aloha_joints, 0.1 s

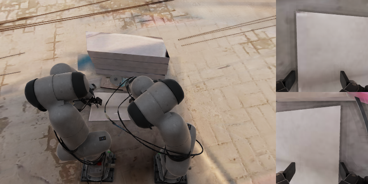R joints 69 22 -38 -146 87 149 -47, 369 -1 18, 1 38 -92, -2 -92 -38, 89. L joints 16 14 -1 -152 -40 158 53, 370 317 12, 1 -25 -97, 0 -97 25, 89. Camera -140 -28 1172, 48 1 -88, 2 -100 0
[0.271, 0.250, -0.012, -2.656, -0.697, 2.754, 0.921, 1.00, 1.209, 0.378, -0.655, -2.552, 1.518, 2.604, -0.814, 1.00]

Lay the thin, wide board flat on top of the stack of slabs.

[0.269, 0.259, -0.019, -2.656, -0.703, 2.760, 0.921, 1.00, 1.209, 0.395, -0.646, -2.544, 1.525, 2.604, -0.814, 1.00]
